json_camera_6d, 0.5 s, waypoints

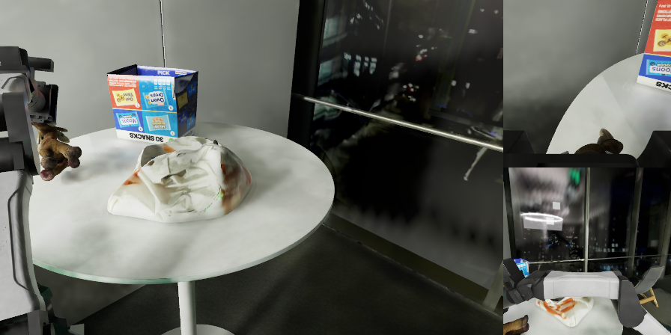R -556 -117 903, -27 1 96, 96 4 27, 39. Camera 442, 5 -90 -43
{"arm": {"position": [-0.556, -0.117, 0.903], "rotation": [0.036, -0.999, 0.017, 0.962, 0.040, 0.269], "gripper": 0.039}}

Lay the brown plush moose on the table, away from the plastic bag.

{"arm": {"position": [-0.566, -0.085, 0.916], "rotation": [0.023, -0.996, 0.084, 0.966, 0.043, 0.254], "gripper": 0.028}}
